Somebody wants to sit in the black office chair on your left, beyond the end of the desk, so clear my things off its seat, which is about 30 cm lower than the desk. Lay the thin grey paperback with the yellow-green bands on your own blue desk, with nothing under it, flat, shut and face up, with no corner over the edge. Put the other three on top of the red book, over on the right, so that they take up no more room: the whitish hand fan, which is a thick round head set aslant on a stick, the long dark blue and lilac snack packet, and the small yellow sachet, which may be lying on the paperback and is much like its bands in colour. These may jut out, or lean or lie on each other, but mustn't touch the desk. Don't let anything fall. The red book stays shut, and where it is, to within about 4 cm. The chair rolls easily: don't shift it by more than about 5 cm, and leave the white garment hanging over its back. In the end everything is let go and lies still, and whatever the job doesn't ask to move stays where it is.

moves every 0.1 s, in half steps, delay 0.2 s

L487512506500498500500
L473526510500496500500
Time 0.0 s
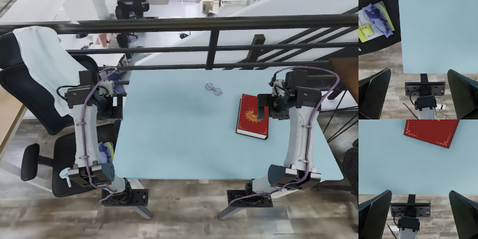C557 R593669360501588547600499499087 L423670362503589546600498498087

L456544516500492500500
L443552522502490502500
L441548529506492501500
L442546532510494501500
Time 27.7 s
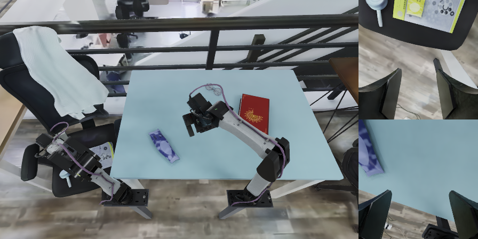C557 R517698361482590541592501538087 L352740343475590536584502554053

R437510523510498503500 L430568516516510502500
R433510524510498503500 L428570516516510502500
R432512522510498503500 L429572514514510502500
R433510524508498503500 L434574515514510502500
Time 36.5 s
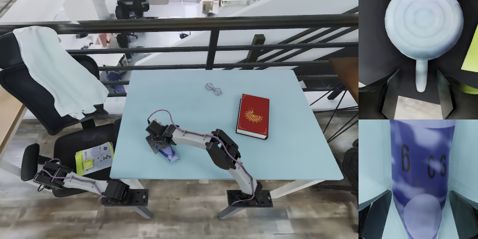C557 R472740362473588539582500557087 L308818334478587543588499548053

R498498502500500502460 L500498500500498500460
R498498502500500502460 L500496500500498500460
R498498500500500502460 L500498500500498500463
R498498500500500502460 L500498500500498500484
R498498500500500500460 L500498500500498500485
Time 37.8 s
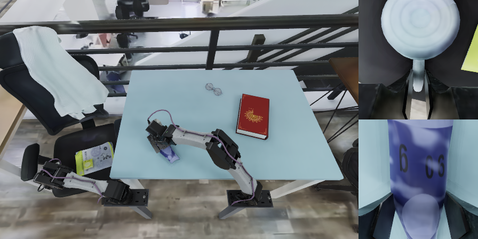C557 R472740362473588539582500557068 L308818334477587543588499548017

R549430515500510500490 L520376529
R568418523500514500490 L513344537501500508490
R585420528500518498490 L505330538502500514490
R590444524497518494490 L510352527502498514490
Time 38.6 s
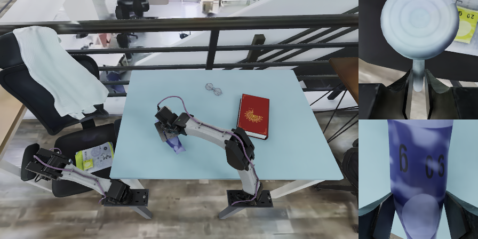C557 R485718368473585545588503548068 L324788339480587544588496548017

R570498510495512491490 L516420510497496508490
R579494513495514493490 L531406508499496506490
R566496511495510493490 L514420510499498508490
R566498511495510495490 L513420508499496506490
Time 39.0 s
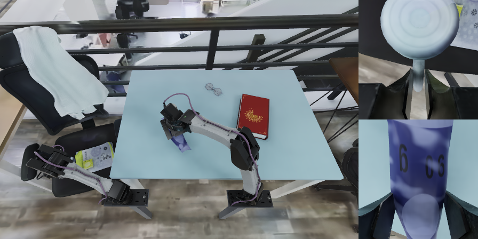C557 R493716370477586545590502543068 L331779339480588543587496548017

R568504509495510493490 L529424504
R578508511495510493490 L547420501
R566508509495508493490 L535432503
R564508509495508495490 L533430503
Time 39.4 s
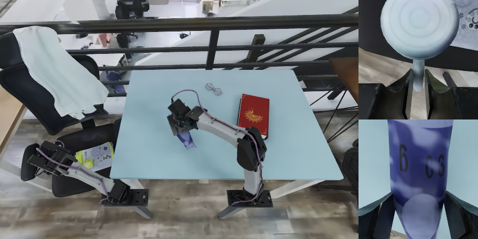C557 R500713372479586546592502538068 L334770341478587544587498549017

R566510509495506495490 L538430499
R576514509495506495490 L554422496493496497490
R560514510495504495490 L538434499496496499490
R556512510495504497490 L538432501
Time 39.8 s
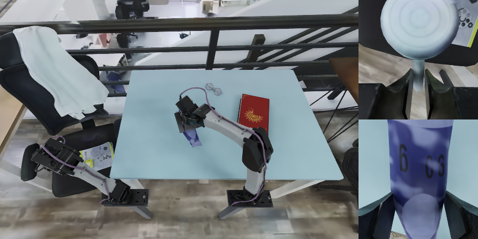C557 R511712375484586548595501531068 L341759342477587544587498549017

R554512511495502497490 L544434498496496499490
R566514513495504497490 L558428496493496497490
R554512511 L544438498494496499490
R552512511496502501490 L544438498494496499490
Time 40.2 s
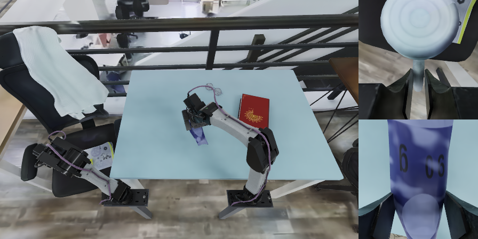C557 R518712377487587548596500526068 L346750344476586545587498549017

R550512509496502501490 L552440495493494497490
R559514514496504501490 L566436493493494495490
R546512512 L550446493493496497490
R544512512496500503490 L552448495493494497490
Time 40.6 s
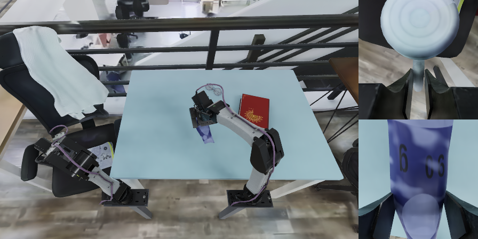C557 R527711380491587549598499521068 L353740345476586545587499549017

R546512512497500505490 L560452494492494497490
R555512516497502505490 L576446495492494497490
R542512514 L558454494494494499490
R538510515499500504490 L557458492494492499490
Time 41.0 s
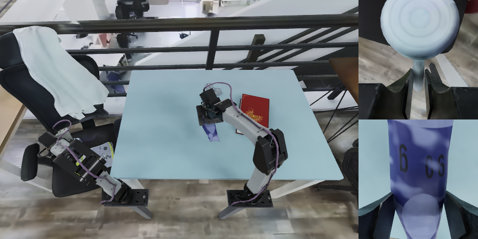C557 R538711382494587548599498515068 L363731347476586545587498549017

R540512514499498504490 L563464491493492497490
R553512519499502504490 L578462491492492497490
R543510516 L562466493494494499490
R541510516501500504490 L560470494494492499490
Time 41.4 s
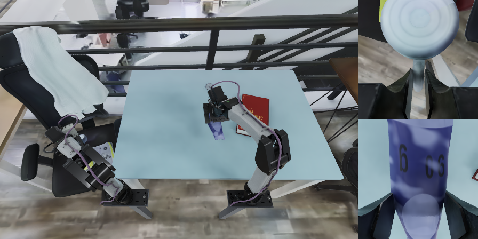C557 R546711385497588548599499510068 L373725349477586545587498549017

R541510516501498504490 L565478491492490499490
R553510521501502504490 L580478493492490499490
R543510518 L561478491494490501490
R543510518501500504490 L557482490494488501490
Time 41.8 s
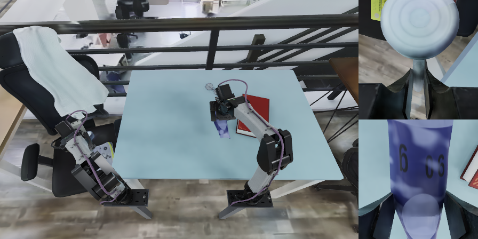C557 R553711387499588548600498506068 L383721350477586545587498548017

R545508520501500506490 L561488491492486501490
R554508525501502506490 L572490494492488501490
R567508529501504504490 L578490497494488503490
R567506533501504504490 L574492494495484505490
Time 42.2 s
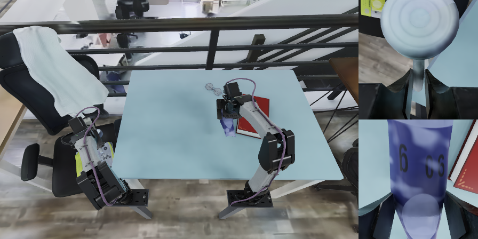C557 R561711389501588548600498500068 L395719352478587545588497548017

R553506533503502506490 L559496492495482505490
R558506538503502506490 L557500492495482505490
R562512540501502506490 L556500494495480507490
R554514539499500504490 L548498493497482508490
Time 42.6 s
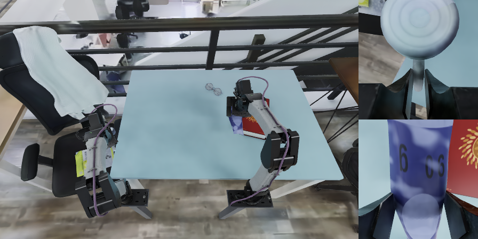C557 R575710392506587549600498492068 L411718354480587544588496547017

R558520540497502505490 L550496495497482508490
R560526538495502505490 L550496497497480508490
R555528531495500505490 L542496498497482508490
R559528528493502505490 L547496501497482508490
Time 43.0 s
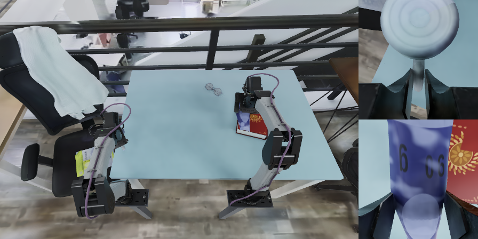C557 R584708396508586550599498486068 L422719355480588543588496548017

R559528528493502505490 L549496507497482510490
R555528529493502507490 L550494511500484512490
R558532524491502507490 L553486519504484512490
R555534518491502507490 L554482523506480511490
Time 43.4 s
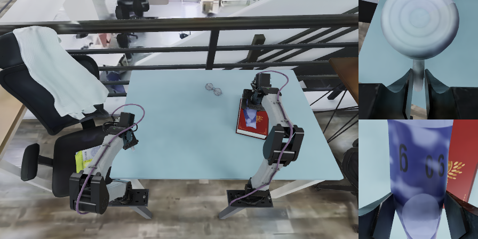C557 R597707401512585551598498479068 L437722354481589540588497548017

R557534520491502507490 L560482526506482511490
R538536515489498508490 L535482521506482511490
R536542515489498508490 L535484519504484512490
R534548515489498508490 L541486518504484514490
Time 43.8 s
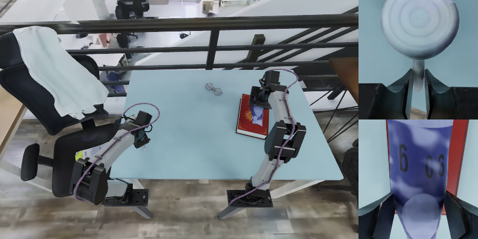C557 R606706404515585551596499474068 L448722356480589540587497549017

R543552516489498508490 L558488522504486514490
R534548513491498507490 L541488518504488514490
R530556512491498507490 L535498517506488513490
R526564512493496507490 L537508517506488513490
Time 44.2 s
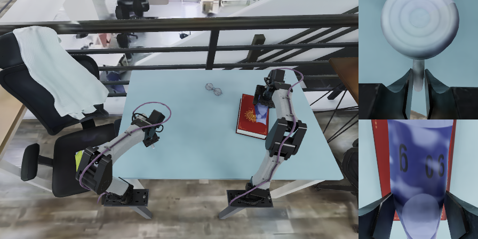C557 R612708406517585549595498470068 L460723358480590540586497552017

R524568515493496507490 L537512517504490516490
R525572517495494507490 L533522518504492514490
R519572522497494507490 L519522520508490513490
R513570522499494506490 L511522521510490513490
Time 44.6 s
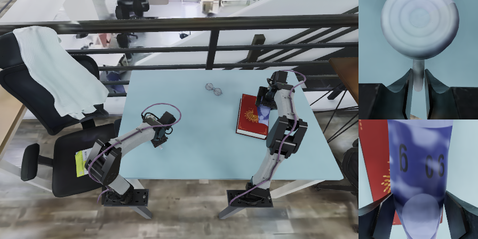C557 R616712406517587547595498468068 L469727358478590538585498553017

R509570519499492506490 L507516523510494511490
R506572513497492507490 L501516524510494511490
R506572511495492507490 L495514521510496513490
R506570511495494507490 L492516517508496513490
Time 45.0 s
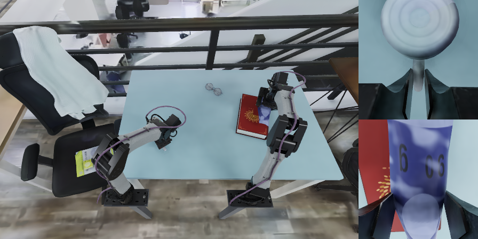C557 R618715407518586547595498468068 L473731359477590537583499556017

R505570509495494507490 L490518514508498513490
R505570507495494507490 L488520512506498515490
R505570507495494507490 L485522508504498516490
R505568507495494507490 L485522510504498516490
